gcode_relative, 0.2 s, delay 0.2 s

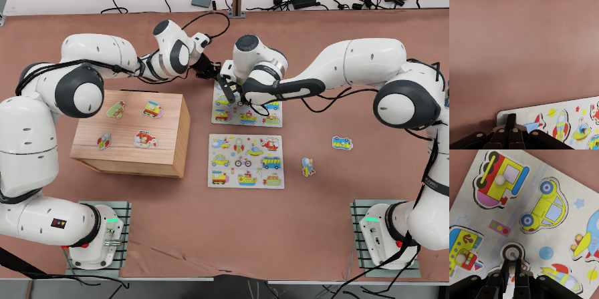R 504 -25 22, -1 -1 -100, 91 41 -2, 12. L 615 88 20, -1 -51 -86, -1 -86 51, 0. Camera -52 39 1041, 31 2 -95, 0 -100 -2

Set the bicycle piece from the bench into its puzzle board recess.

T1 G91 G1 X0.0 Y0.0 Z0.0 A0.0 B0.0 C0.0 S0.0
T2 G91 G1 X0.0 Y0.0 Z-0.6 A0.0 B0.0 C0.0 S0.0
